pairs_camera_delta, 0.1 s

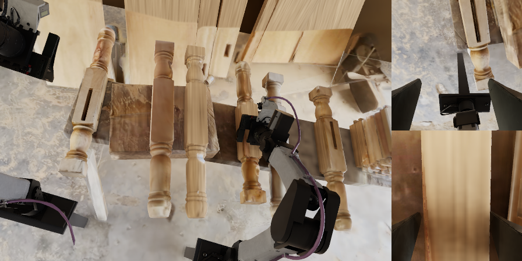R 201 9 935, -15 -35 92, 98 9 20, 86. L -388 -144 587, -6 -3 100, 95 32 6, 87. Camera 850, 21 -39 -90

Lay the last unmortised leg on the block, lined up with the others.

R: position x=+0 y=+4 z=+11 rotation rx=-1.0 ry=+0.4 rz=-0.4 grip=+1 | L: position x=+0 y=+0 z=+0 rotation rx=+0.1 ry=+0.0 rz=+0.0 grip=+1
